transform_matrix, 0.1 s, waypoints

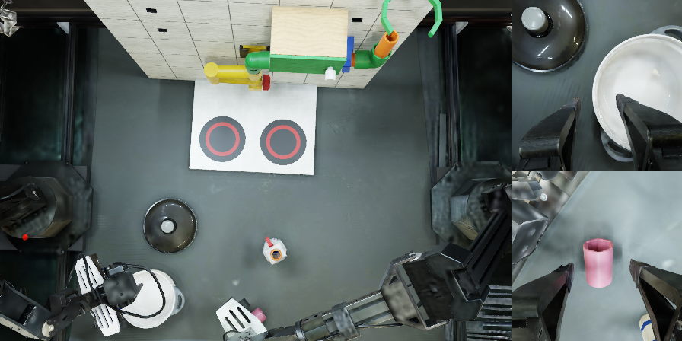R -235 13 30, 0 0 -100, 78 63 0, 55. L -143 262 53, 21 -44 -87, -91 -42 0, 37. Camera -2 0 949, 9 1 -100, 1 -100 -1
right matrix: -0.630 0.777 -0.004 -0.235 0.777 0.630 0.000 0.013 0.003 -0.003 -1.000 0.030; gripper: 0.055
left matrix: 0.365 -0.907 0.211 -0.143 -0.791 -0.421 -0.443 0.262 0.491 -0.005 -0.871 0.053; gripper: 0.037

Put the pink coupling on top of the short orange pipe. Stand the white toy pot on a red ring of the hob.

right matrix: -0.639 0.769 -0.026 -0.242 0.769 0.639 0.011 0.013 0.025 -0.013 -1.000 0.029; gripper: 0.056
left matrix: 0.364 -0.905 0.219 -0.139 -0.791 -0.424 -0.441 0.258 0.492 -0.013 -0.871 0.046; gripper: 0.036
